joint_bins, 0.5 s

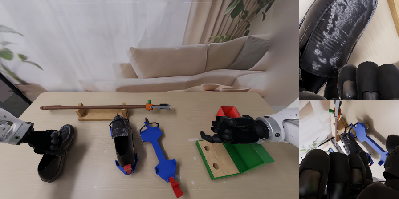R joints -59 -22 38 -79 -112 -15 -77, 414 -243 171, 27 36 -89, 2 -93 -37, 39, tips -20 -125 203, 1 -176 208, -4 -124 119, -5 -129 104, 21 -117 96. L joints 30 -23 0 -67 126 -25 62, 403 426 60, 3 36 -93, 16 -92 -35, 60, tips -37 118 207, -11 189 201, -4 128 108, 4 136 94, 15 128 80. Camera 161 -10 622, 70 1 -72, 0 -100 -1

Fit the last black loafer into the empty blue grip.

128 128 128 128 128 128 128 122 128 128 128 128 128 128 128 128 128 128 128 128 128 128 128 107 149 122 99 133 102 139 45 128 128 128 128 128 128 128 128 128 128 128 128 128 128 128
